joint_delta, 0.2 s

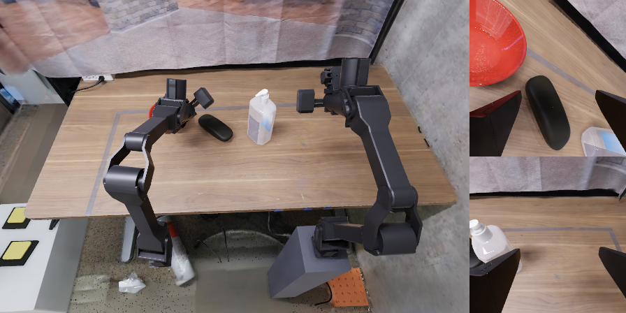R joints 0 69 74 -43 -1 0, 354 -248 294, 79 2 -61, 2 -100 0, 85. L joints -11 100 69 -10 6 -43, 473 143 136, 71 -24 -66, 25 -79 56, 80. Camera -191 41 834, 55 -3 -84, -6 -100 0

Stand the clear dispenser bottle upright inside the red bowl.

L422461421643478617500
